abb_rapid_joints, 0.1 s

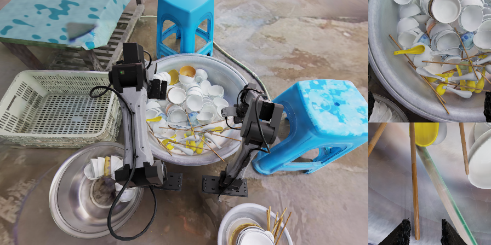R joints -11 114 74 -48 0 -106, 353 -225 263, 3 0 -100, 100 6 3, 29. L joints 12 77 100 -84 7 10, 276 194 568, 48 -1 -88, 0 -100 2, 94. Camera -115 41 1101, 45 2 -89, 8 -100 2
T_ROB_R: MoveAbsJ [-11.4,113.6,73.7,-48.0,-0.4,-105.8], vmax, fine, tool0;
T_ROB_R: g_MoveTo 28.5;
T_ROB_L: MoveAbsJ [12.3,76.9,99.7,-84.3,6.8,9.6], vmax, fine, tool0;
T_ROB_L: g_MoveTo 94.0;

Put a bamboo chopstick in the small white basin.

T_ROB_R: MoveAbsJ [-10.9,114.4,73.1,-49.0,-0.1,-106.2], vmax, fine, tool0;
T_ROB_R: g_MoveTo 27.8;
